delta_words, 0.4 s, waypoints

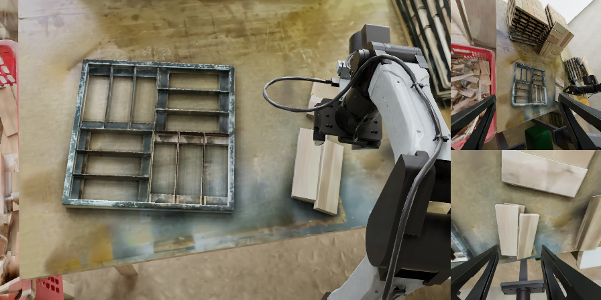R 265 758 344, 0 100 -2, 99 0 -11, 65. L -314 499 271, 32 62 72, 87 -50 4, 98. Camera 852, 8 92 39, 100 -8 0

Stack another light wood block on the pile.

R left 32 up 1 away 1 cw 3 open 1 L right 0 tipaway 0
